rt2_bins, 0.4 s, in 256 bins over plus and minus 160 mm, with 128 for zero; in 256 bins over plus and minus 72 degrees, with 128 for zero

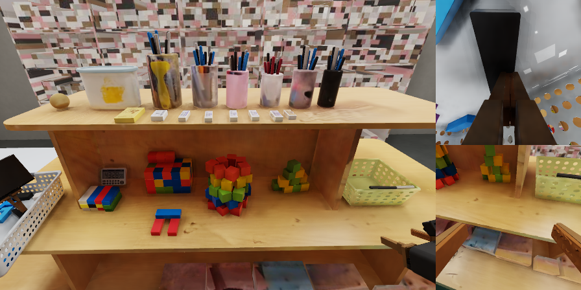R 437 -375 111, 85 24 -47, 27 -96 0, 72. L 587 606 34, -3 -37 -93, 89 -44 15, 0. Base. Camera 132 -3 482, 89 3 -46, 3 -100 -1

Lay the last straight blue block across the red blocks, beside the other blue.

0 128 128 128 128 128 128 0 131 130 138 128 128 128 198 128 128 128
